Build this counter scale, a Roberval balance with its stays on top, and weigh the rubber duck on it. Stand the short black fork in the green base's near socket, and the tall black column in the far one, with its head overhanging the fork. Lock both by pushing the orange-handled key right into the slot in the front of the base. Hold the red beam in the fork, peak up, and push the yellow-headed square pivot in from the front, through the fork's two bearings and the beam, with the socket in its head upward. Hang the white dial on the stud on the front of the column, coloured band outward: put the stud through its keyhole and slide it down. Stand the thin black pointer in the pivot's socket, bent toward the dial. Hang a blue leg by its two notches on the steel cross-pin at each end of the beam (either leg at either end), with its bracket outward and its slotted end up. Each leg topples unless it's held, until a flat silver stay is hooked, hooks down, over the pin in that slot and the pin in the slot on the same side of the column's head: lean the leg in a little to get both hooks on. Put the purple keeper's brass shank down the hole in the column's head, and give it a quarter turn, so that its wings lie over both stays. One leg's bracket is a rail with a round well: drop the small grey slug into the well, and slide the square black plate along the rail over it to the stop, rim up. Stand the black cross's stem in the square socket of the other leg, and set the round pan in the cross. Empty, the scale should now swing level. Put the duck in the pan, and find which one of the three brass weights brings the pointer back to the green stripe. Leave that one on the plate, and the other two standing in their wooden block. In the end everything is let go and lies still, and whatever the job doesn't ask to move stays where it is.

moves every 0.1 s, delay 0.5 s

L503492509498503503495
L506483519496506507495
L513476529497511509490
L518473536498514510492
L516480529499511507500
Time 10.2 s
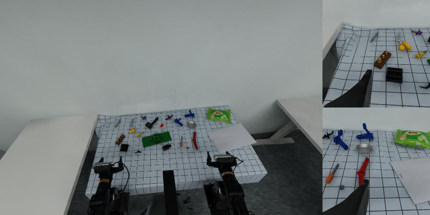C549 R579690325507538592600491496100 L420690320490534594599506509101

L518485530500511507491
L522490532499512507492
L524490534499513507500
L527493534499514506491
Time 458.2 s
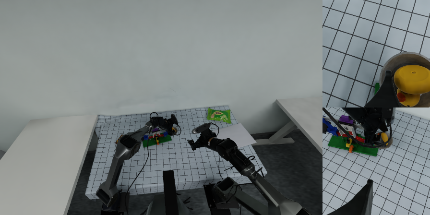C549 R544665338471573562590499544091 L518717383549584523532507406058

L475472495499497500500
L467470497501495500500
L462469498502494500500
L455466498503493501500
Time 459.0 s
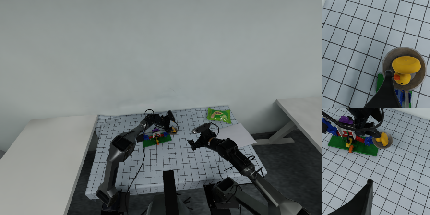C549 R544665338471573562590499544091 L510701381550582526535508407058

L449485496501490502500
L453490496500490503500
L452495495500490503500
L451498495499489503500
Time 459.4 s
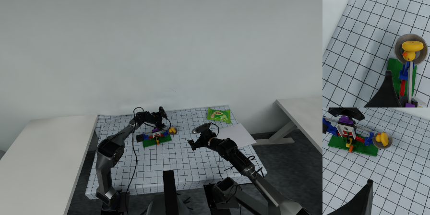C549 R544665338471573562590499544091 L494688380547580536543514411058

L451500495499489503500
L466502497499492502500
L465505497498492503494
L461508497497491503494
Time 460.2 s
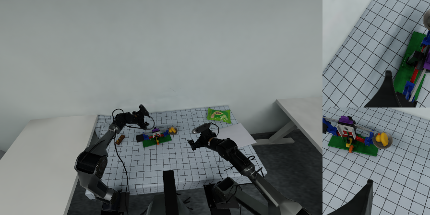C549 R544665338471573562590499544091 L467679378536581547559519422056

L455519497494489503492
L467515497495492502500
L468518496495492503491
L466522496494491503491
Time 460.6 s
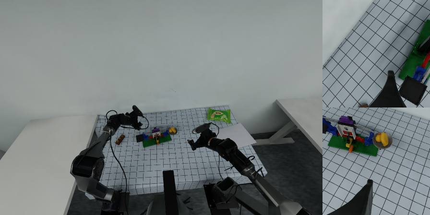C549 R544665338471573562590499544091 L455681377529582549566520427045

L459527497492489504500
L458531498491489503500
L459536499490490503500
L461538498489490502500
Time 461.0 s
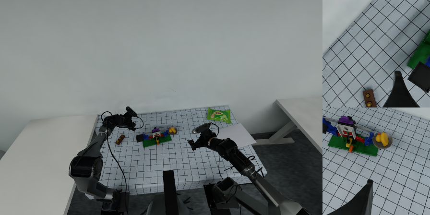C549 R544665338471573562590499544091 L444684377523585548572519433033

L463541497489491502500
L465542496488491502500
L466542496488491502500
L468543496488492501500
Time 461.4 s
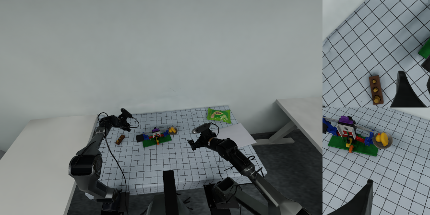C549 R544665338471573562590499544091 L432691377515588545578517440029

L470542497489492501500
L472540498490493501500
L479529498493495501500
L482525499494496500500
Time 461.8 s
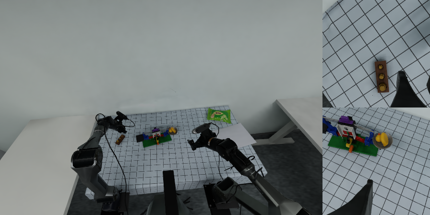C549 R544665338471573562590499544091 L422702376510593536583512446029

L485523499495496500500
L486523499495496500500
L487521498495497500500
L488517499496497501500
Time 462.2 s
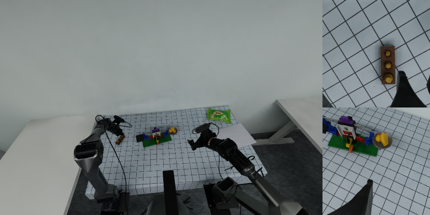C549 R544665338471573562590499544091 L414715375508596525587506451029

L489515499496498501500
L490514498497498501500
L491514497497498500500
L491513497497497500500
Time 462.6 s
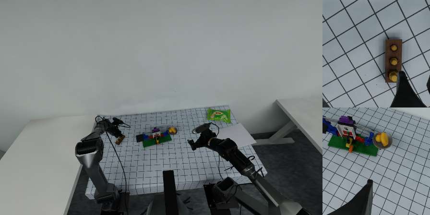C549 R544665338471573562590499544091 L411720375508597521588503453029

L491513497497498500500
L493510498497498500500
L494508498
L495506498
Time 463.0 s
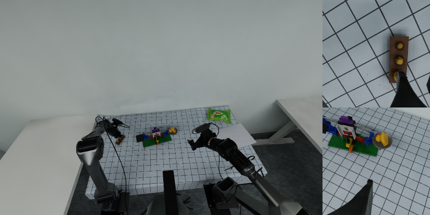C549 R544665338471573562590499544091 L409723374507598519589502454029

L496506497
L496506497
L496506497
L497505497
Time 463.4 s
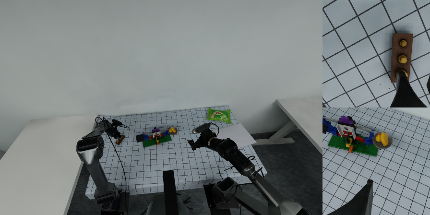C549 R544665338471573562590499544091 L408725375507598518589501455029

L498503498
L499501499
hold
hold
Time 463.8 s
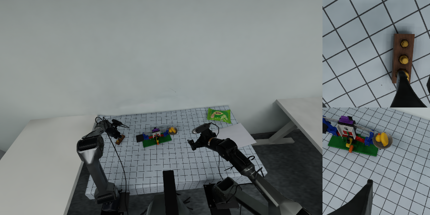C549 R544665338471573562590499544091 L407725374507598517589501455029

hold
L501509501
L501516502
L502517502
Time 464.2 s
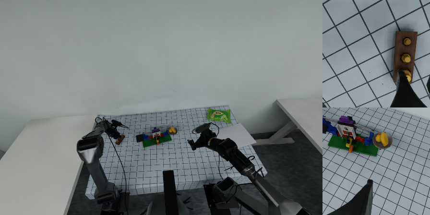C549 R544665338471573562590499544091 L407726374507598516590501456029

L502516504
L503514504
L504512503
L504510503
L505510503
L505510502
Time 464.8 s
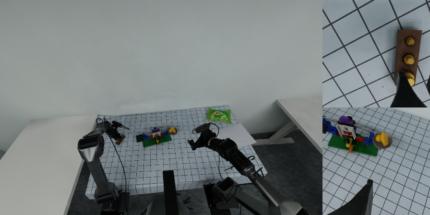C549 R544665338471573562590499544091 L406731374507599515590500456029

L505510503
L505508502
L505505502501501500493
L505502502501501500493
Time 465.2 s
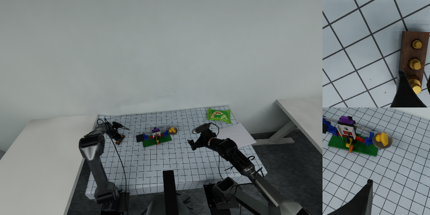C549 R544665338471573562590499544091 L406734375507599515590501457029

L505502501
L505501501
L505501501
L504501500
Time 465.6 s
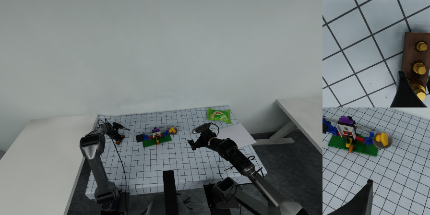C549 R544665338471573562590499544091 L406736375507599515590500457026

L503501500501501500493
L502501499500500500493
hold
hold
